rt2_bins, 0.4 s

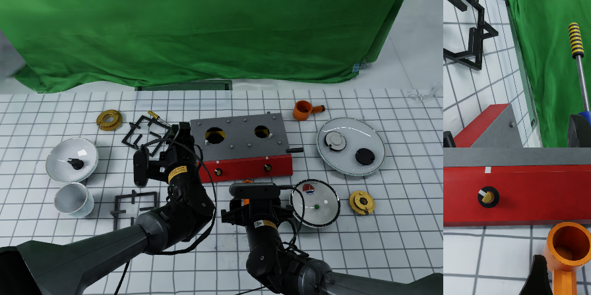R 310 -47 57, 76 6 -65, 8 -100 0, 53. L 418 120 152, 92 22 -33, 38 -21 90, 14. Camera 89 18 676, 49 1 -87, 1 -100 0

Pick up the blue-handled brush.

0 137 121 131 132 132 132 86 128 128 128 128 128 128 255
